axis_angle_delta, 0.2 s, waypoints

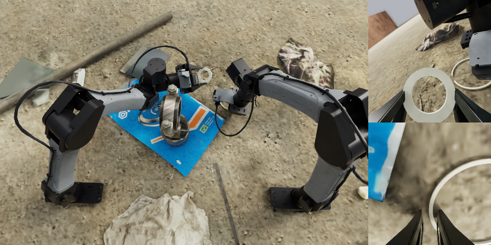R 335 -186 14, -1 10 -100, 98 -18 -3, 19. L 426 -53 118, 31 -94 -15, -85 -20 -48, 55. Camera 54 -4 717, 30 2 -95, 2 -100 -2

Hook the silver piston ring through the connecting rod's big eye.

right position: -0.1 0.3 -0.5; rotation: -0.34 -0.76 0.56 1.5; gripper: 2.0
left position: 0.0 0.0 0.0; rotation: 0.19 0.84 0.51 0.2; gripper: 1.4
